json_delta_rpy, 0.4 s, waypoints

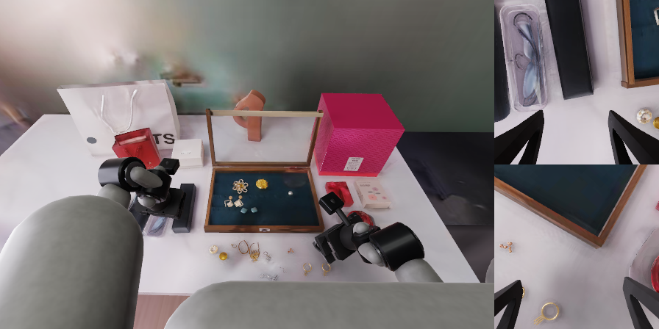R 380 -154 77, 45 23 -86, 52 -85 4, 88. L 431 270 123, 31 -4 -95, -14 -99 0, 56. Base. Camera 63 62 677, 70 1 -72, 1 -100 0

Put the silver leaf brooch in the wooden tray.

{"right": {"position": {"x": -23.4, "y": 40.6, "z": -3.5}, "rotation": {"roll": -1.3, "pitch": 3.4, "yaw": 9.2}, "grip": 0.93}, "left": {"position": {"x": 0.1, "y": 0.1, "z": 0.0}}, "base": {"forward": 0.0, "left": -0.1, "turn_left": 0.0}}
